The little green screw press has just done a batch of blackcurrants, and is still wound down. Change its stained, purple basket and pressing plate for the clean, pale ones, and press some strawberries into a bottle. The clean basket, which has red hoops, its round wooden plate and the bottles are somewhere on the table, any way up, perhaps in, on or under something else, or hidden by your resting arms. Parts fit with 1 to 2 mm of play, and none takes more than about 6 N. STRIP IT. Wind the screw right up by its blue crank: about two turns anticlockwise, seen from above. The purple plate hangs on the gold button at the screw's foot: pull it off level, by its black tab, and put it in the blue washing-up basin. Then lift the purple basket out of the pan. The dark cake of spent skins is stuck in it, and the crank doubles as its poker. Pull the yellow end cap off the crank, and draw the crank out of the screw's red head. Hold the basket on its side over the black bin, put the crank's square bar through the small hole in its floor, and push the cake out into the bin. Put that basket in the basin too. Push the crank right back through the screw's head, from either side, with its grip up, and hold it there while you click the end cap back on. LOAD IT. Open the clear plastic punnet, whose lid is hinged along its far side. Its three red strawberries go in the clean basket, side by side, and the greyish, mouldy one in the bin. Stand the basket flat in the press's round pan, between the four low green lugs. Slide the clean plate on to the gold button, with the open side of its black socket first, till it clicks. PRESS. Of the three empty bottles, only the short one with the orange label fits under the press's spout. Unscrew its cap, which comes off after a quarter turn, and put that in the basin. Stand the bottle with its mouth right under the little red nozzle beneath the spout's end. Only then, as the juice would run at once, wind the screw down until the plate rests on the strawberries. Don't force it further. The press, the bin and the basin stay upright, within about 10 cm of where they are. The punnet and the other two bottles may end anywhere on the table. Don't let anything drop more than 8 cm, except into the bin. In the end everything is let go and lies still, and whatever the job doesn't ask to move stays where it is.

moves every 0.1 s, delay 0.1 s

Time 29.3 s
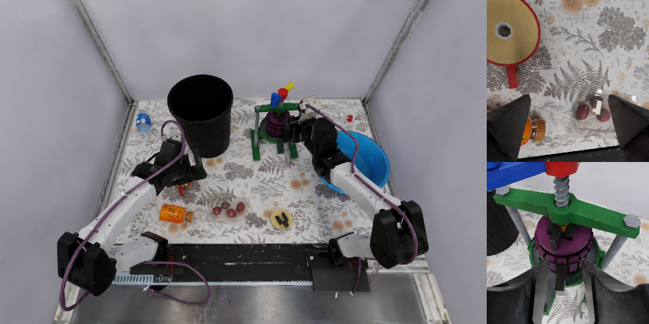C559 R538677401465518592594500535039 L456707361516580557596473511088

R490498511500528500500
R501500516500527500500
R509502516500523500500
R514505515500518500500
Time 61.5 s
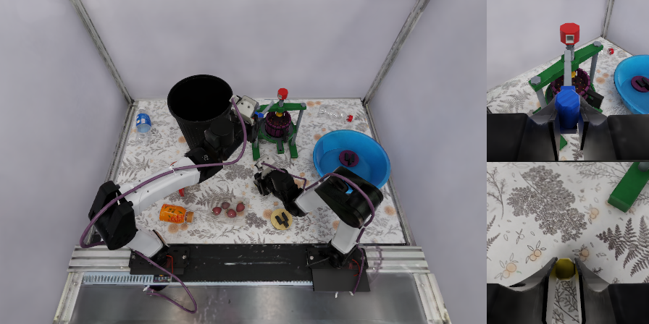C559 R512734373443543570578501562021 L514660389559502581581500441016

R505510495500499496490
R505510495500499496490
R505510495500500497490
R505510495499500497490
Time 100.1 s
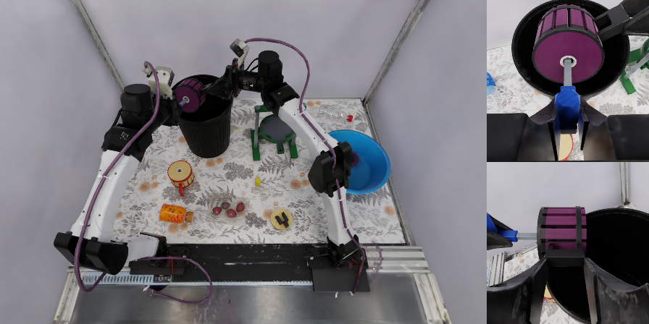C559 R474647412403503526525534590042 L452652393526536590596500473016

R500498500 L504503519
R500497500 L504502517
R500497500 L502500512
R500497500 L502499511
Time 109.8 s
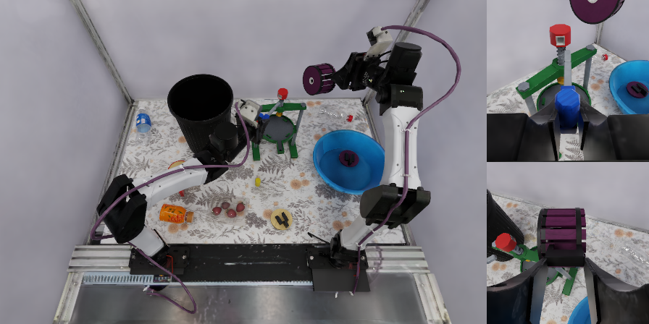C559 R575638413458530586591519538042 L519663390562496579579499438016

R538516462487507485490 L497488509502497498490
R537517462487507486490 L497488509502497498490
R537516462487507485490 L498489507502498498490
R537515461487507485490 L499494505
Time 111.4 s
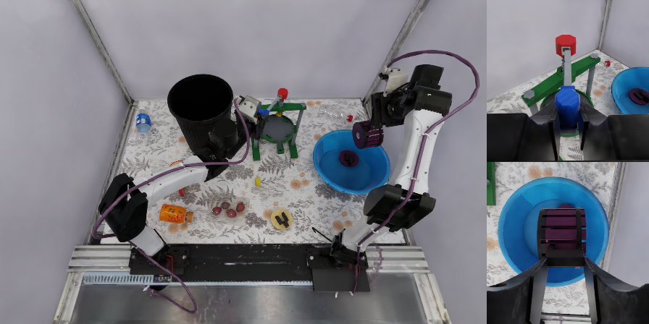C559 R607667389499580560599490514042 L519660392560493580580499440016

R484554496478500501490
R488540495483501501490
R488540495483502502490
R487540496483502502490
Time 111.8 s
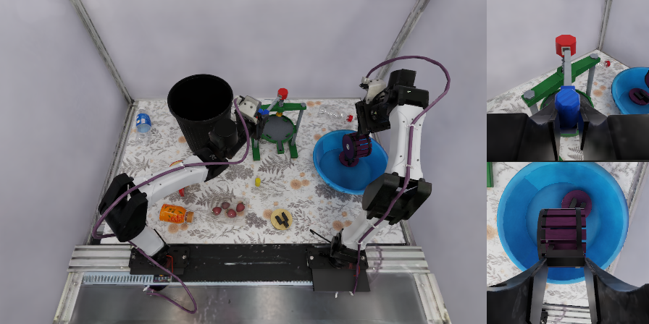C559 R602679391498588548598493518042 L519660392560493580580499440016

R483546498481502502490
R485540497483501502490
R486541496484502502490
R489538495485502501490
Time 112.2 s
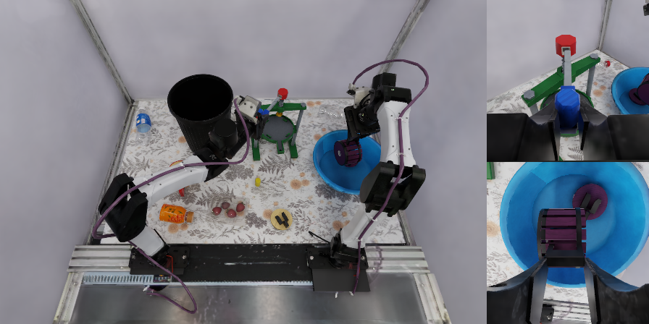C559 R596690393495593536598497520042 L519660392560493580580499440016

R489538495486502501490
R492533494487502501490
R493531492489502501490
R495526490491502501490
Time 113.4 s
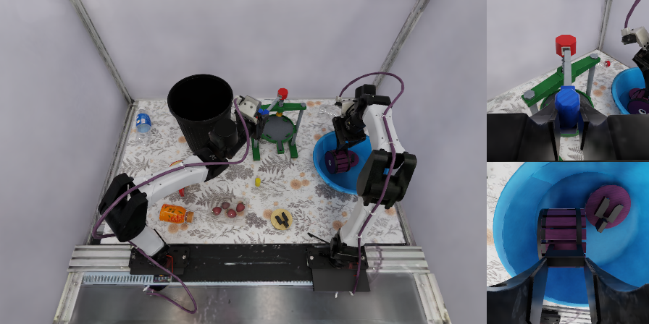C559 R594707394495596528598500518042 L519660392560493580580499440016

R499514489494501500490
R499511489494501500490
R499509488493501501490
R498507488493501501490
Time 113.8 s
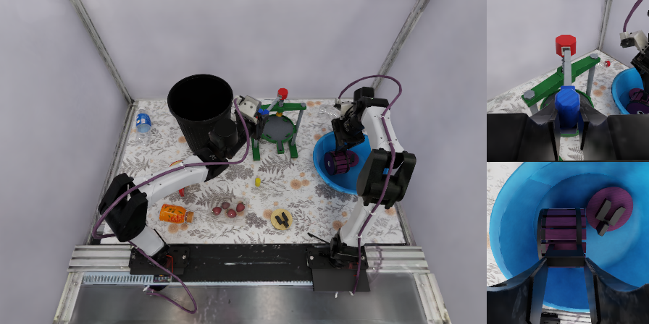C559 R594708395495596528598500518042 L519660392560493580580499440016

R498506488493501501490
R499506488493501500490
R499506488493501500490
R499505488494501500490
R498503490495500500490
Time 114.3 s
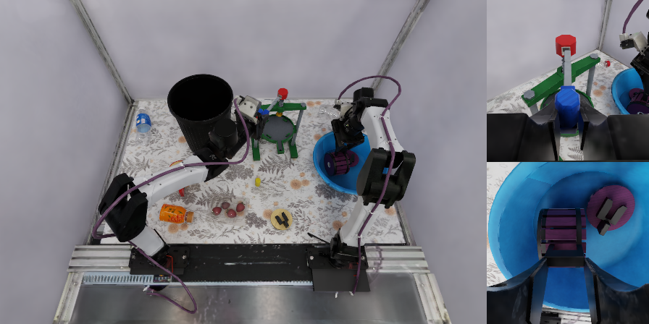C559 R594709394495596527598500517042 L519660392560493580580499440016

R499503490495500501490
R499503491496500501490
R499503493497500501490
R499503493497500501490
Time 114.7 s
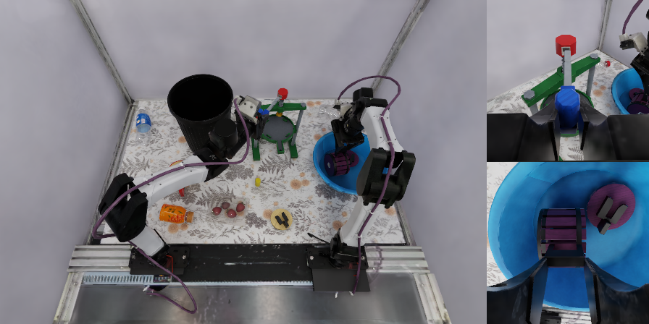C559 R594709394496596526598500517042 L519660392560493580580499440016

R499503494497500501490
R499503494497500501490
R499503494497500500490
R499503494497500500490
R499503494
R500503494
R499502494
R499502494
R499502494
R499502495
R500502498
hold
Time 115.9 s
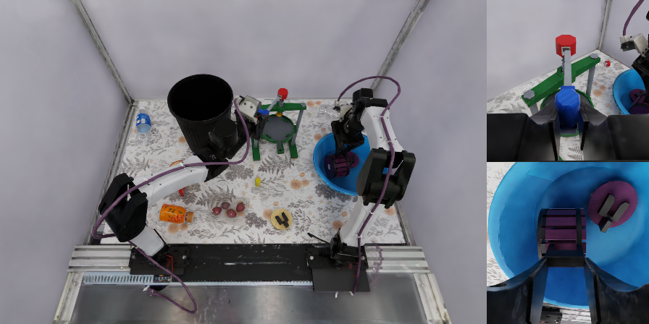C559 R593709392495597523598500517042 L519660392560493580580499440016

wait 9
L500500501498500502490
L501501503496500503490
L502501504494500505490
L502501505492501505490
L501506504493500505490
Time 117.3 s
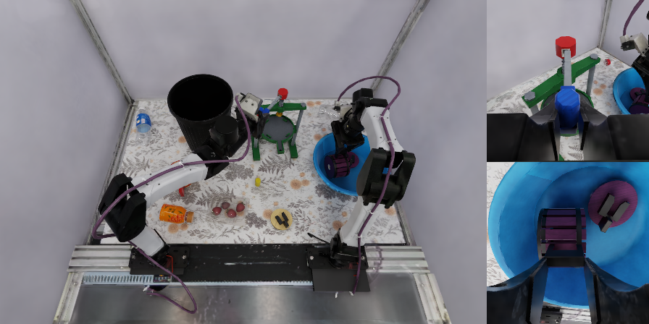C559 R593709392495597523598500517042 L519658393560496580580499440016

L500511504494500504490
L500516504495500503490
L500514504496500502490
L500511504497500501490
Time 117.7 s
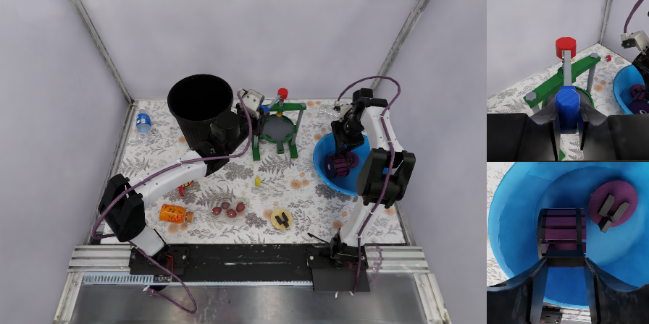C559 R593709392495597523598500517042 L519658393560500580580500440016

L501509503497500501490
L502507502
L502504500
hold
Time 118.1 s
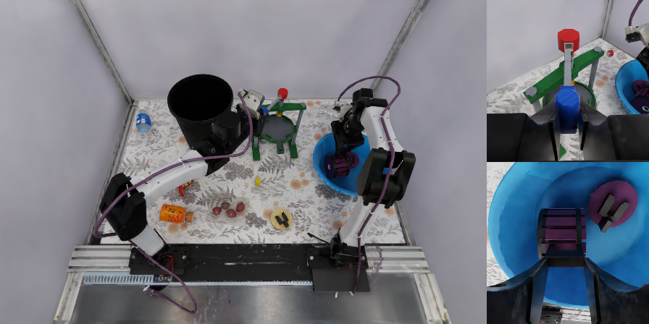C559 R593709392495597523598500517042 L519661394560503580580500440016

L501496499
L501496500
L500496500
L500496500
L500496500
L500497500
L500497500
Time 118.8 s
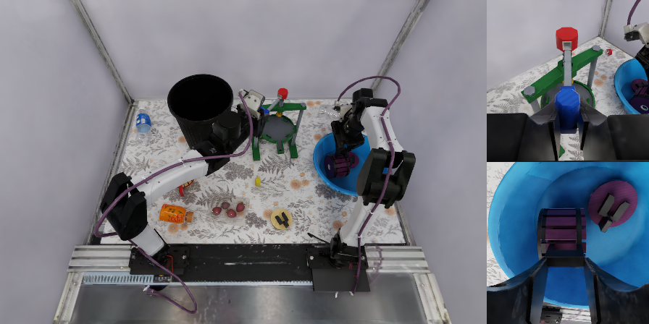C559 R593709392495597523598500517042 L519661394560503580580499440016

L500498500
hold
L501498501
L502498502500498499490
L503499502
L503501503
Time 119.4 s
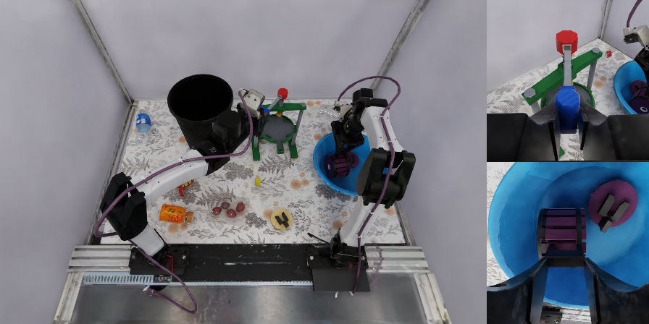C559 R593709392495597523598500517042 L520660394560502580580499440016

L503504503
L503504503
L503503503
L503502503
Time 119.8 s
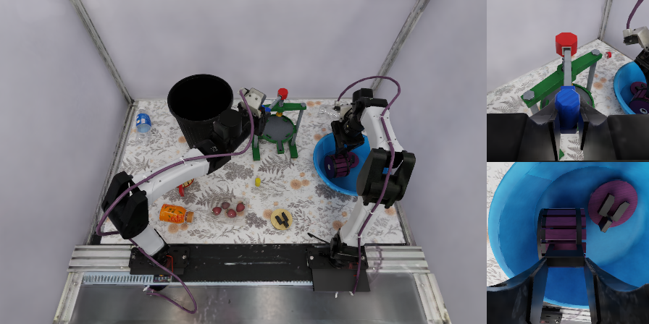C559 R593709392495597523598500517042 L520660395560503580580499440016

L503502504
L504502505
L503502504
L502503503
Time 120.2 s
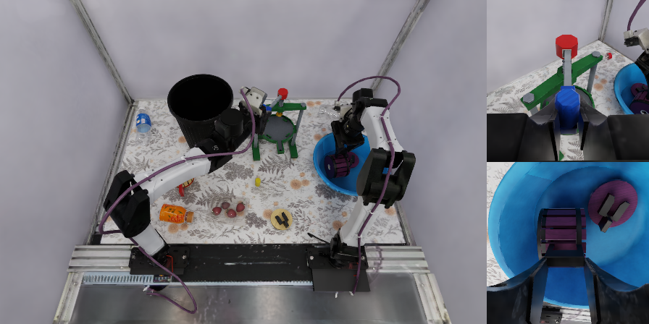C559 R593709392495597523598500517042 L521660396560502580580498440016

L501503501
L500503501
L500503501
L501503501
L500502501
L500502501
L501502500
L501502500
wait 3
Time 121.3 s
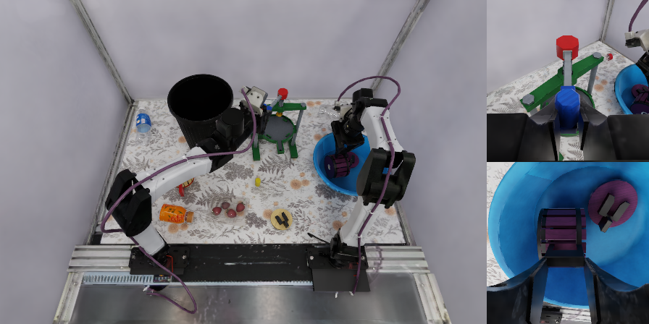C559 R593709392495597523598500517042 L521660396559502580581498441016

R500502501500500500517 L503502503
R500502501500500500517 L506501506
R500502501500500500516 L508501509
R501497508504500500500 L509501510
R503475515509500499500 L508501510
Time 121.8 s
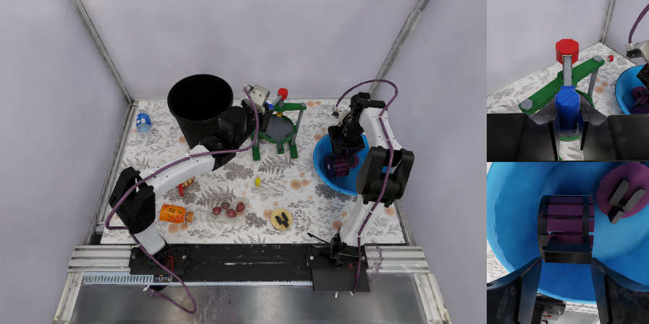C559 R593713387494599514599504517057 L524660399559502581581498441016

R503459514509500499500 L507501511
R503445511509499499500 L507501511
R502440507508499499500 L507501511
R486460495509496501500 L506502510
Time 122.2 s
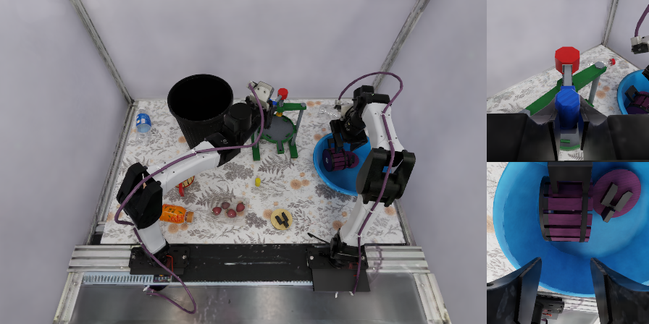C559 R593702391495598521599501517057 L526660402558502582582498442016

R471479486511494504500 L505501509
R465491484513493505500 L504501507
R459494491519492506500 L504501507
R459494503524492507500 L504501507
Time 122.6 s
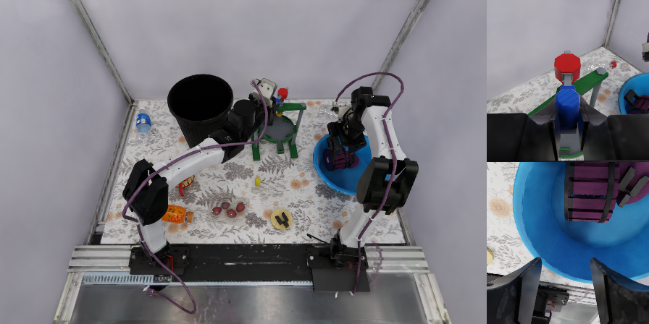C559 R585701382491597521597504522057 L528660405557502582582498443016

R458500506526492508500 L504501507
R468497513522494507500 L503501505
R467496516523494507500 L503502505499503501490
R465495517525494508500 L503501505499503501490
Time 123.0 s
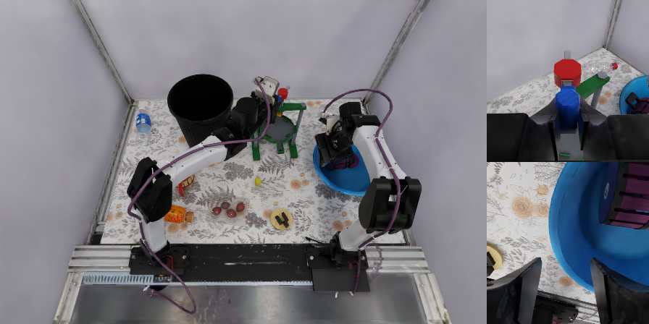C559 R575705377484594531595506529057 L530660407557502582582498443016

R458501509525493508500 L504501507499503501490
R465494511523494508500 L503502505
R464491515524494508495 L501502503499505501490
R463492517525494509495 L500502504500507501490
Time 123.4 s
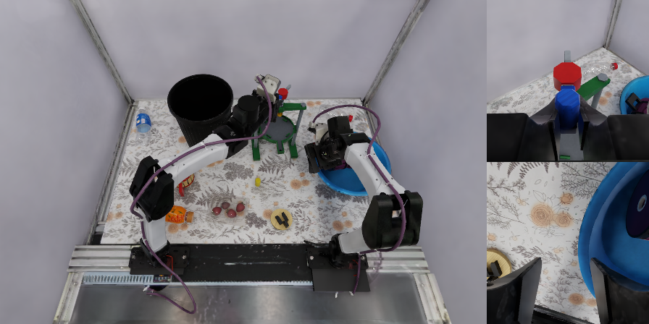C559 R565710373478589540593507536057 L531660408557503582582498443016

R457498510525493510500 L500502504500510501490
R463493511522494508500 L500502503500510501490
R463489514524495509500 L500502503500510501490
R462489517525495510500 L500502502500511501490
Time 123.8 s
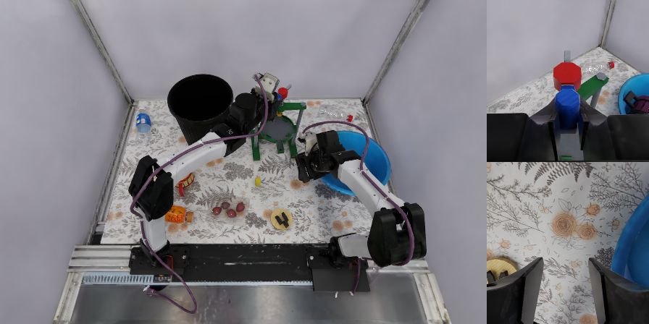C559 R556716369471584546590507543053 L530660409561503579579498439016

R457494511526494511500 L500503502500512501490
R464490513523495509500 L500503501500510501490
R463486516524496510500 L500503501500510501490
R461485518526497511500 L500503501500510501490
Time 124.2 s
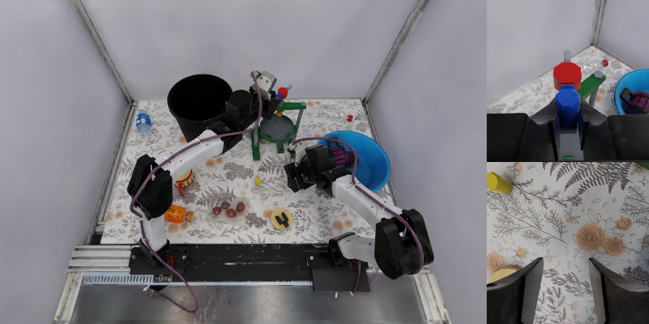C559 R545721365462577552585507551053 L530660409567503574574498433016

R456489512527496512500 L500503501500511501490
R463486512523496511500 L500503501500509501490
R462482516525497512500 L500502501500510500490
R461478519525498513500 L500502502500509500490
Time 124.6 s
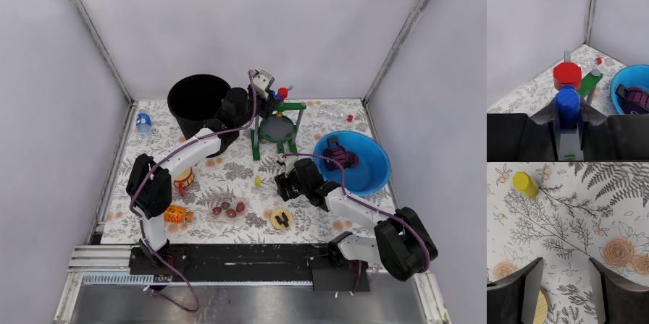C559 R535727362455569557581505558053 L529660409573503568569497427016

R460483515525497513500 L500502503500509500490
R461485511522497512500 L501502503501508500490
R472479517519500511500 L501502503501506500490
R475476522518501511500 L501502503501504500490
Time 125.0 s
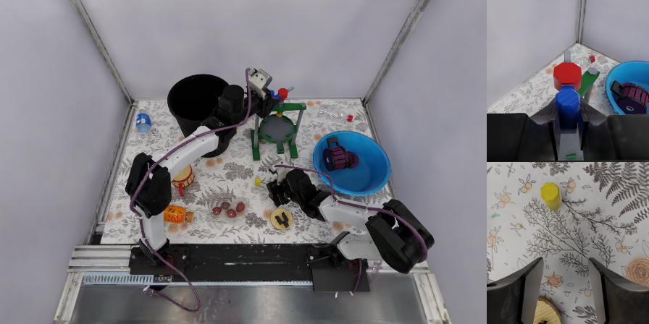C559 R527731359450561561578501563053 L529660409577503563563497423016

R477475524516502511500 L501502503501503500490
R478481521514501510500 L501502503
R480483518513501509500 L501502503
R481481517513500509500 L501502503
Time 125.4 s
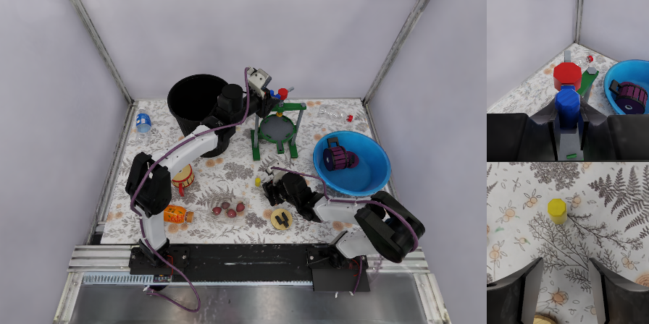C559 R524732362448557564578500563053 L529660409579503562562497421016

R482480517512501509500 L501502503
R482479517512500509500 L501502503
R483481516511500508500 L501502503
R485480515511501508500 L501502503
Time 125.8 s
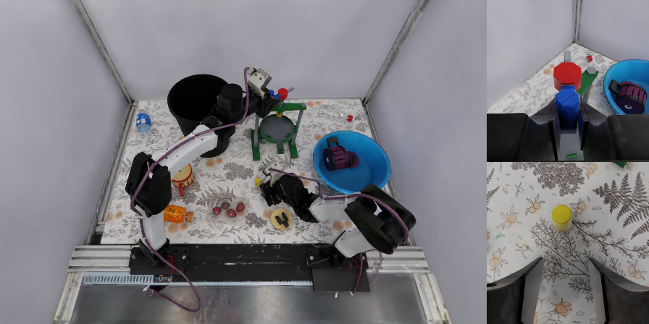C559 R521734363447554565577500564053 L529660409579503562562497421016

R487478514511501508500 L501502503
R488476514510501508500 L501502503
R490476513510501507500 L501502503
R491478512509501507500 L501501503
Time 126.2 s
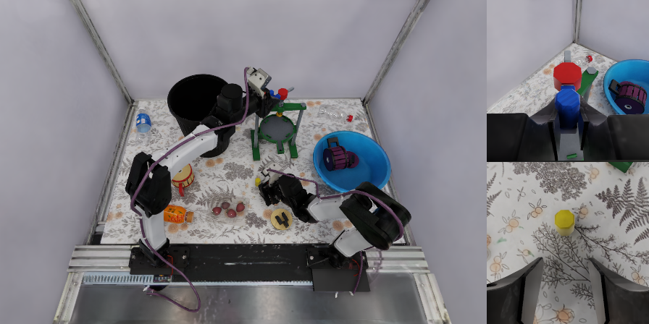C559 R520733363446553566577499564053 L529660409579503562562497421016

R491478512509501507500 L501502503
R491480511508501506500 L501502503
R493483509506500505500 L501502503
R495488506504500504500 L501502503
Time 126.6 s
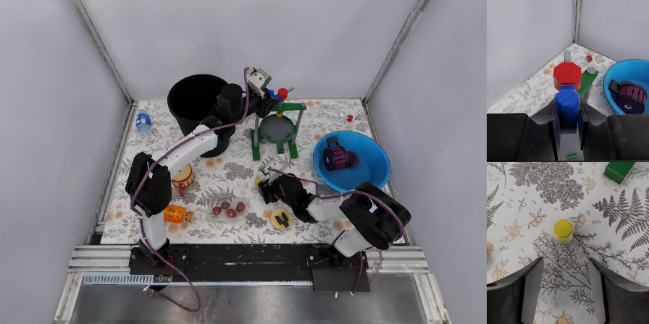C559 R519730365445548569578499563053 L529660409579503561562497421016

R496491504503500503500 L501502503
R497493503 L501502503
R498496502 L501502503
R499498501 L501502503
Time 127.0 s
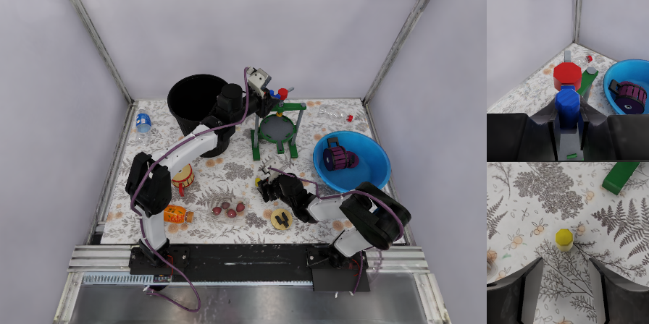C559 R518729366444544570578499563053 L529660409579503561561497421016

L501502503
L501502503
R493503507500499500500 L501502503
R488506511 L501502503
R484508515 L501502503
R487507510 L501502503
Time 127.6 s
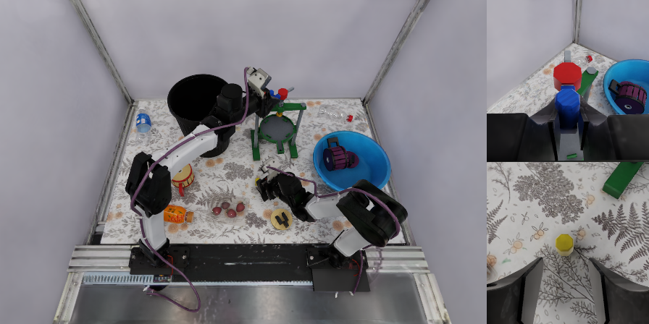C559 R516730368444545570578499563053 L529660409579503561561497421016

R490506509 L501502503
R491505507501498501500 L501502503
R491507508 L501502503
R492506505 L501502503
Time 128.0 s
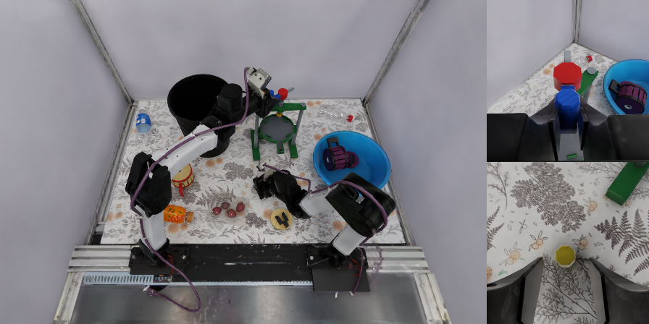C559 R514732370444545570578499563053 L529660409579503561561497421016

R492505504 L501502503
R492504504 L501502503
R492507505 L501502503
R492509504 L501502503
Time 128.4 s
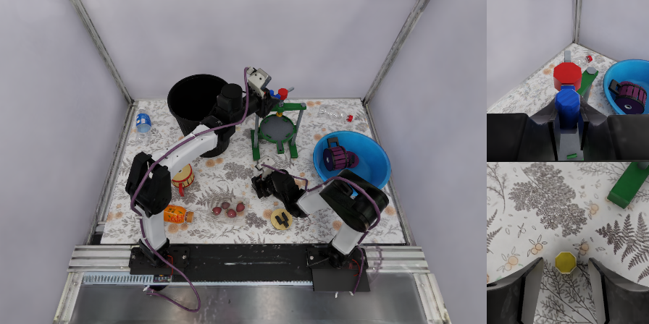C559 R512733372444544570578499563053 L529660409579503561561497421016

R494507503 L501502503
R495503502 L501502503
R495501501 L501502503
R496501501 L501502503
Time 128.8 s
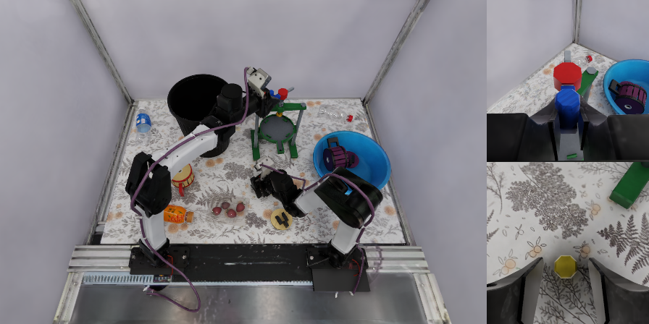C559 R512735373444544570578499563053 L529660409579503561561497421016

R496502500 L501502503
R497502500 L501502503
R498502500 L501502503
R498502500 L501502503
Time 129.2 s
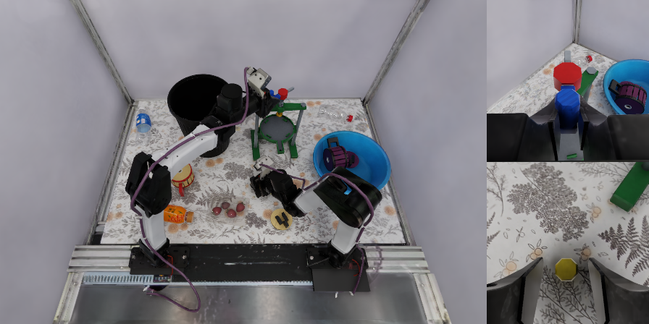C559 R511734373443544570577499563053 L529660409579503561561497421016

R499501500 L501502503
R500501500 L501502503
L501502503
L501502503
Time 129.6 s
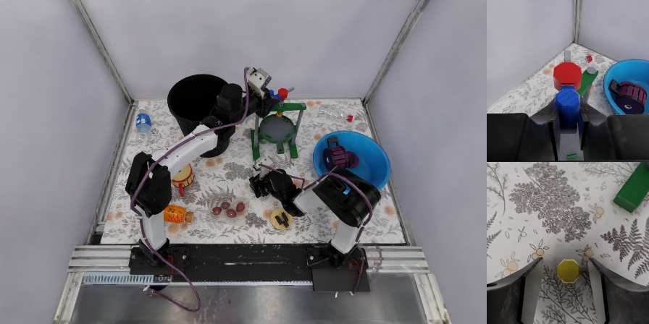C559 R511735373442544569576499564053 L529660409579503561561497421016

L501502503
L501502503
R501500500500500499460 L501502503
R501500500500500500460 L501502503
R501500500500500500460 L501502503
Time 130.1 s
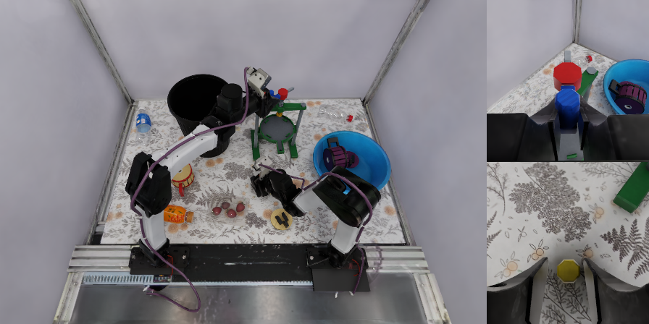C559 R511735373442544569576499565022 L529660409579503561561497421016

R501500500499500500479 L501502503
R501500500499500500479 L501502503
R501501500499500500479 L501502503
L501502503
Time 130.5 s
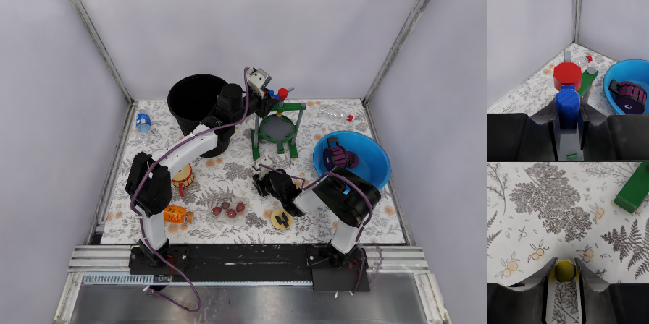C559 R511735373442544569576499565021 L529660409579503561561497421016

L501502503
L501502503
L501502503
L501502503
L501502503
L501502503
L501502503
L501502503
L501502503
L501502503
L501502503
L501502503
R501491499 L501502503
R501481499 L501502503
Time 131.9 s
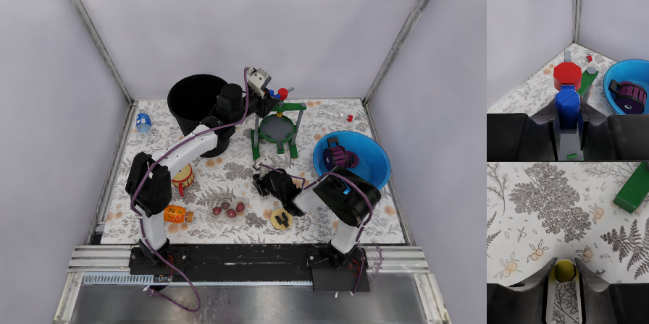C559 R511735373442544569576499565021 L529660409579503561561497421016

R507463500498501503490 L501502503
R511446503496501507490 L501502503
R522441504491502513490 L501502503
R530445501486502517490 L501502503
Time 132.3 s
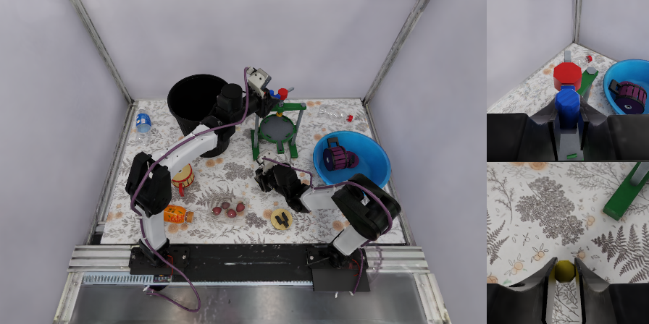C559 R514719375441541570578504563021 L529660409579503561561497421016

R535456496481500518490 L501502503
R533462492478498519490 L501502503
R529462492477496520490 L501502503
R525459494477496522490 L501502503
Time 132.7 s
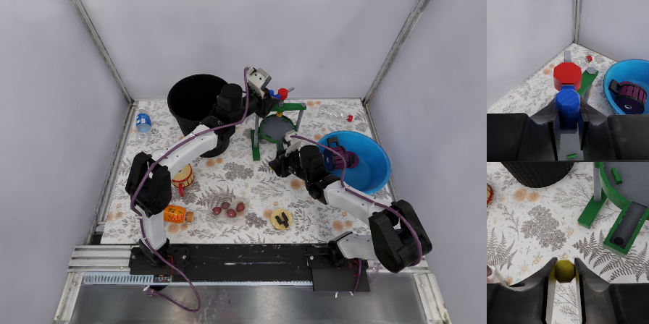C559 R529703379438538569579527556021 L529660409579503561561497421016

R523458499477495523490 L501502503
R522458503477495523490 L501502503
R520459509477494523490 L501502503
R518463515476494523490 L501502503
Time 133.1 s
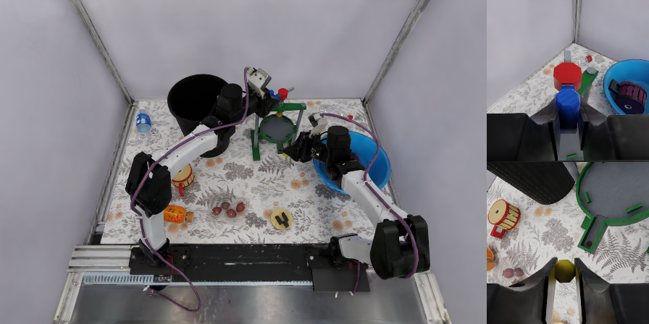C559 R541686384433534566572551547021 L529660409579503561561497421016

R516467522475493523490 L501502503
R516468527474493523490 L501502503
R516467531475494523490 L501502503
R516466532475495523490 L501502503
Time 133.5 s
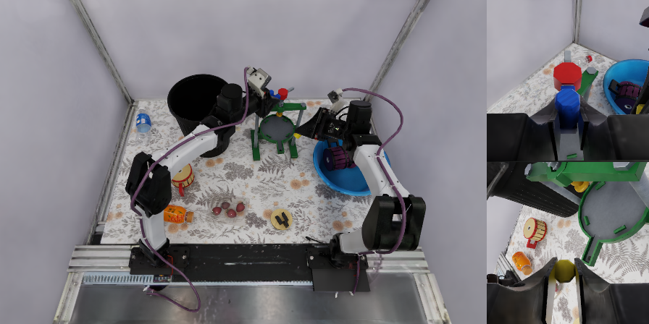C559 R549674396426532559559573535021 L529660409579503561561497421016

R515468533475495523490 L501502503
R514469535475495524490 L501502503
R510476535477495523490 L501502503
R507483534478495523490 L501502503
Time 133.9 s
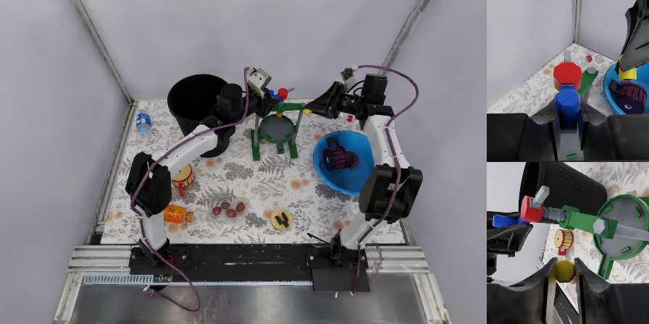C559 R556663411420526554543588521021 L529660409579503561561497421016

R503490526481495520490 L501502503
R499494530484495520490 L501502503
R496497534486495521490 L501502503
R495497536490495519490 L501502503
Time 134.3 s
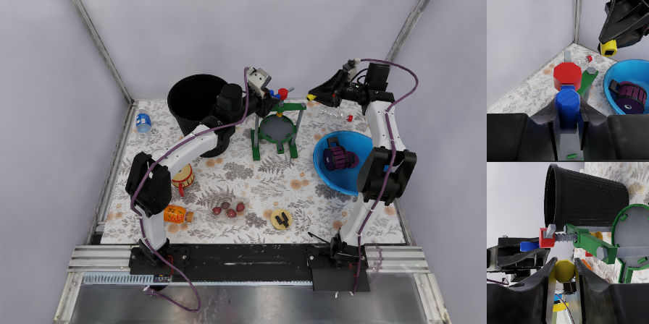C559 R558661421415519549525597506021 L529660409579503561561497421016

R492499536493495518490 L501502503
R489498532495495516490 L501502503
R487496528498496514490 L501502503
R487495523500496512490 L501502503
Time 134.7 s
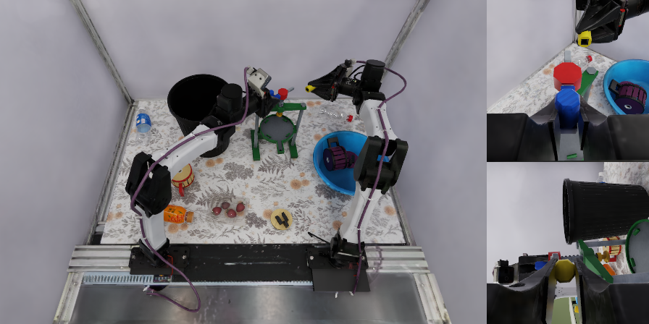C559 R559663432413510548509600496021 L529660409579503561561497421016

R487495516501496509490 L501502503
R486495506502496506490 L501502503
R485496499503497503490 L501502503
R484498495503497502490 L501502503
